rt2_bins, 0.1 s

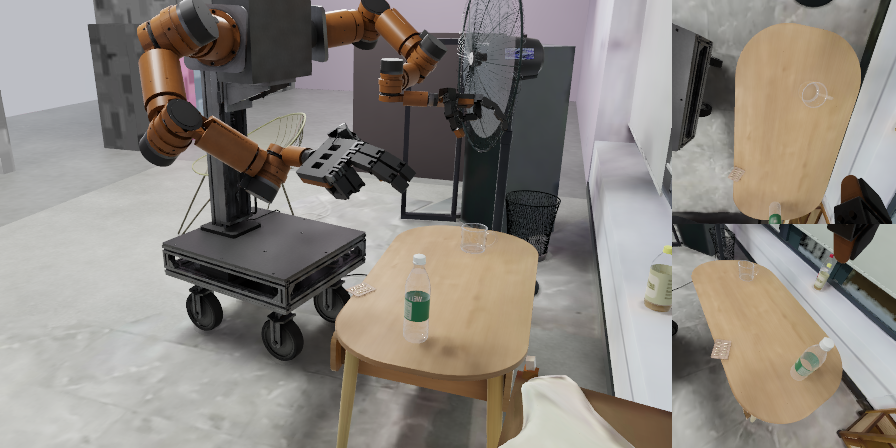R 778 -485 416, 46 61 -64, -62 74 26, 150, tips -94 -46 167, -184 -207 116, -161 -231 110, -37 -91 43, -19 -109 35. L 724 226 412, 31 -39 -87, 49 85 -21, 128, tips -94 54 163, -162 190 136, -138 213 133, -37 90 43, -18 109 35. Base. Camera 1420 -1664 805, -52 79 -34, 84 55 0

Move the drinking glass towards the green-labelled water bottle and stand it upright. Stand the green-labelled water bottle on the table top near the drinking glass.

0 128 128 125 128 127 128 0 128 128 128 128 128 128 128 128 128 128 128 128 128 128 128 129 128 125 128 127 128 41 128 128 128 128 128 128 128 128 128 128 128 128 128 128 128 128 128 128
